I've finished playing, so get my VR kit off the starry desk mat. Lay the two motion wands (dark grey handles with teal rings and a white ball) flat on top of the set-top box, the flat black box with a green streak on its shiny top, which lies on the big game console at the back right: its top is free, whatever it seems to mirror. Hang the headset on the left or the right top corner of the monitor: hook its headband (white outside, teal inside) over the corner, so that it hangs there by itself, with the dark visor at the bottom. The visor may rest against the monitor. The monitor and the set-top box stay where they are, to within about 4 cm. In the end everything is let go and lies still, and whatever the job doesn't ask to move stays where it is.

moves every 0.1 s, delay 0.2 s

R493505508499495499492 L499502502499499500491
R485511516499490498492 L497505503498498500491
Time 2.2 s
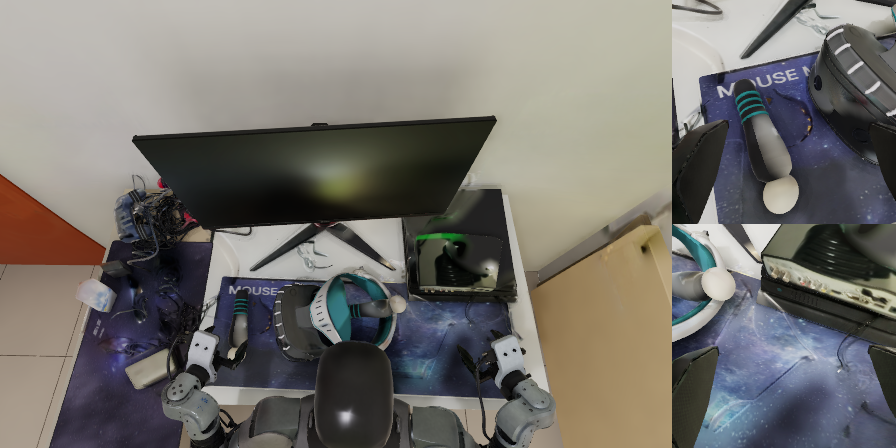C564 R580714284469557576593503536082e579713222 L442719287531556577593497465082e443718226

R480515522499486496495 L495508505497498500495
R477516522498484496500 L494509506497497500500
R476516521498483496500e511491511 L493512507497497501500e497495498
R475516519498482496500e512489511 L493515508496496501500e498496497
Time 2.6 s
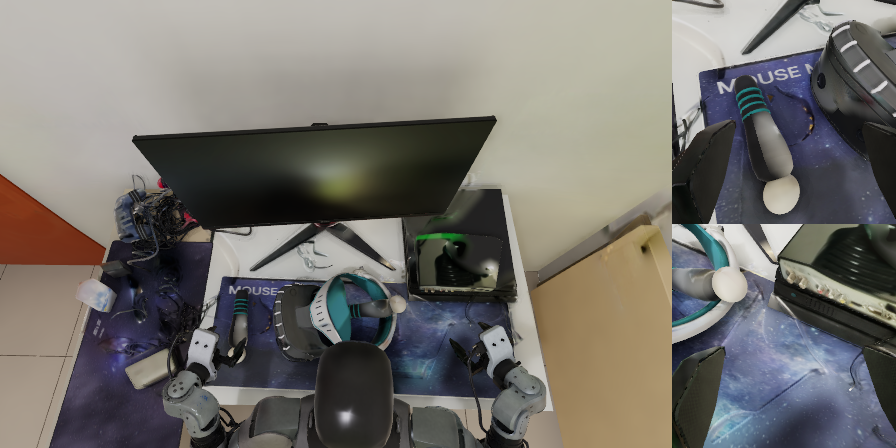C564 R574718290460559570587502549075e580713225 L441721289530558576594495467074e442718226

R470515517498480497500 L496516508497497500500
R470513516498480497500 L496517508498497501500
R470512514498480496500 L496518507498497501500
R472513512498481496500 L496520506498496502500
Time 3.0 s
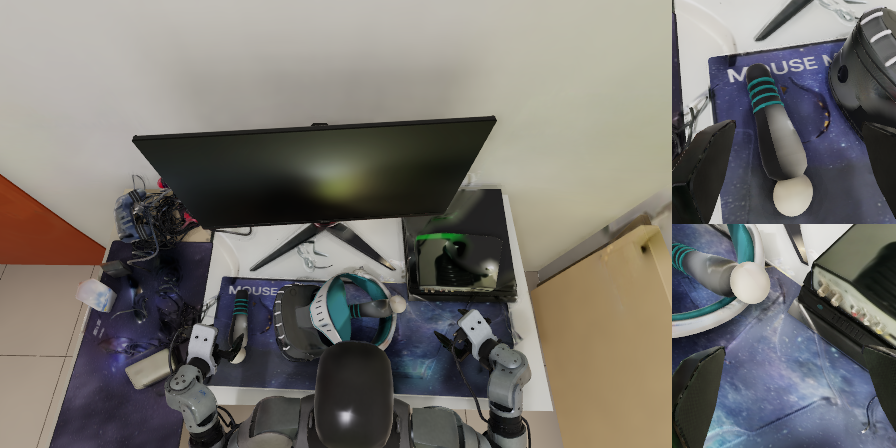C564 R565724297449563558575499566075e584710230 L438727291525561575596494473074e443718226

R472513511498482495500 L496520505498495503500
R474512510498482495500 L497521505498495504500
R474511509499482494500 L498519504498496504500
R475511508499482494500 L499518504498495504500
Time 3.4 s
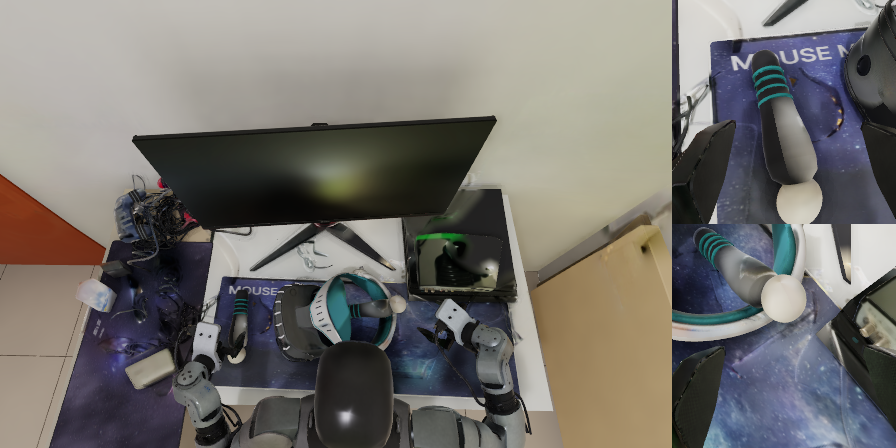C564 R555728301441567544558498582075e585709239 L437734293519564575598495479074e445721226

R475510506499482494500 L500516503498495504500
R476510506498482494500 L500515503498495503500
R476510505498482493500 L501513502497495503500
R476510505499483493500 L501511502496494503500
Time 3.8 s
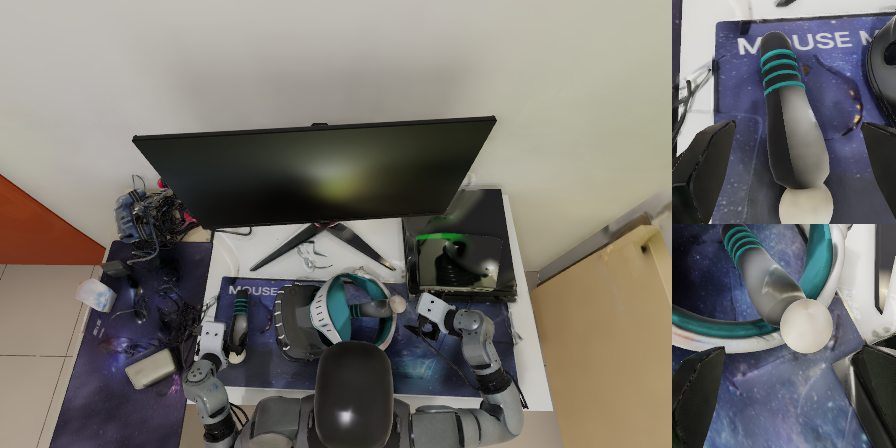C564 R545732304437573528536496593075e585707249 L436741294512567573599498486074e448723226

R477511505499483492500 L502508501495495503500
R476511505499483492500 L502506501496495502500
R476511506499483492500 L502505500496496502500
R477511506500483491500e489492529 L501503501496496502500e496499504
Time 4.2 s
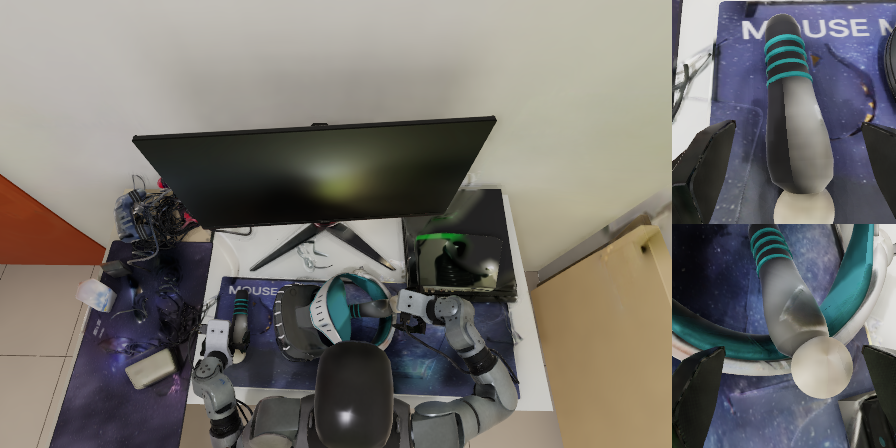C564 R536736306440579513516495599075e582706259 L437745295505571570600499493074e449725228

R481510506500485491500e489490526 L501502500496497501500e495498504
R484509505500487492500 L505501501497499499500
R490505504501492496500 L504500501
R495500504502496498500 L503499501
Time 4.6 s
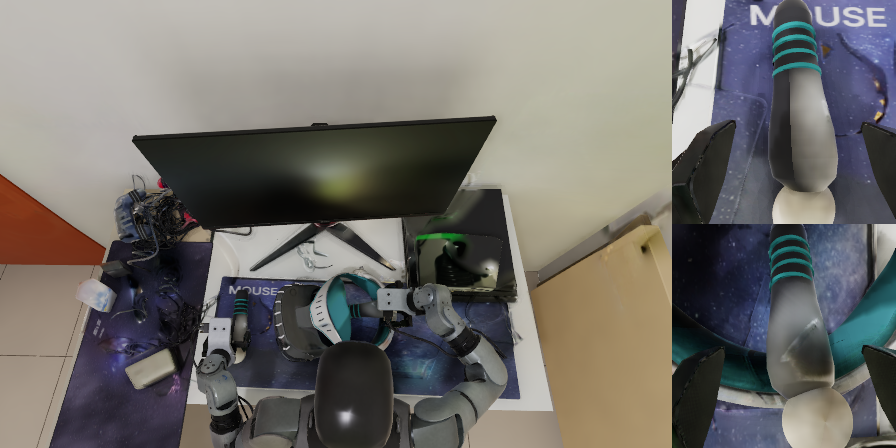C564 R529741307446584502498496600075e579704266 L436746294501575566600500498074e448725229

R498496503 L502498501
R498494504 L502498502
R498493505 L502498502
R498493505 L501499501
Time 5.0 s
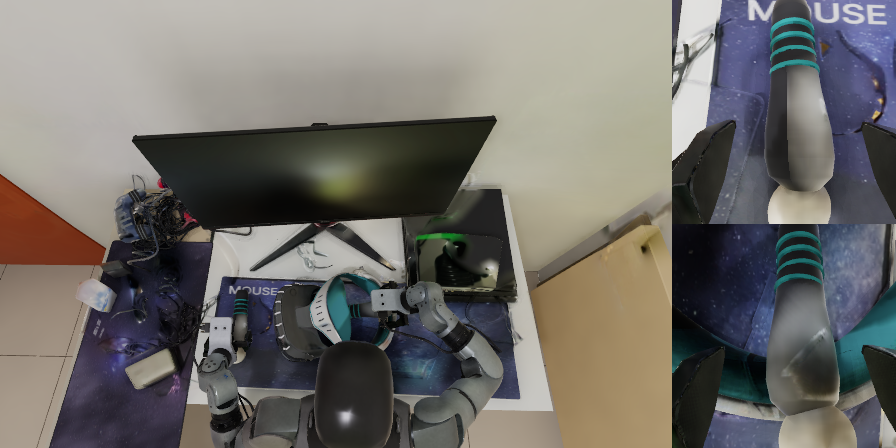C564 R529742307448585501496497600075e578704268 L437746295501575566600500498074e448725230

R498494504
R499496503
R499496502
R499498501
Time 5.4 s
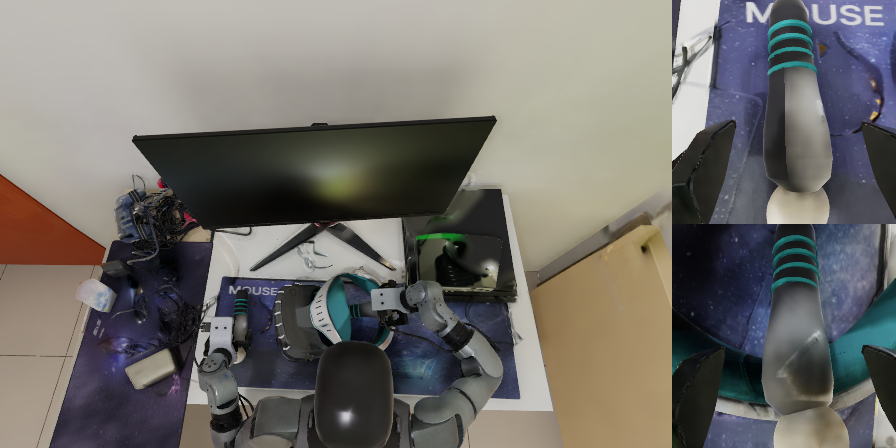C564 R528741307448585502496495600075e578704268 L437746295502575566600500497074e448725230

hold
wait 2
R497513501 L500511500
R494527503 L500523500
R495534503 L500529500
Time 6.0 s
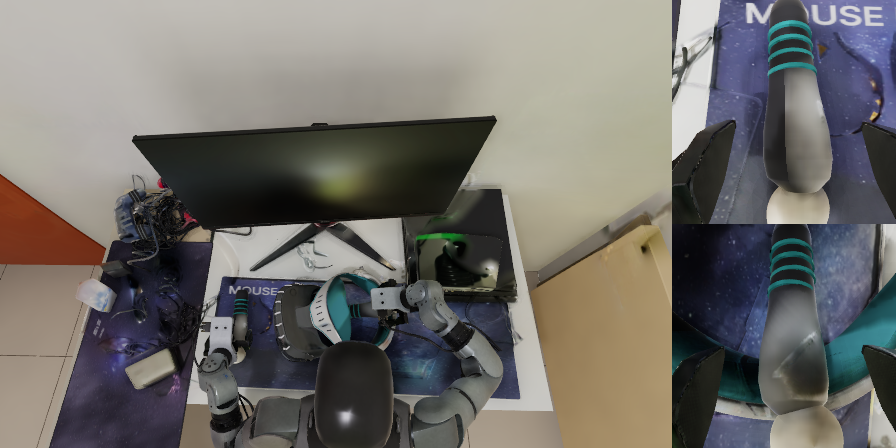C564 R528740308447585502495494600075e577705269 L437746295502574567600500497074e449725229

R497532501 L498527500
R500520500 L498516501
R501511499 L498508500
R502506498 L498502499
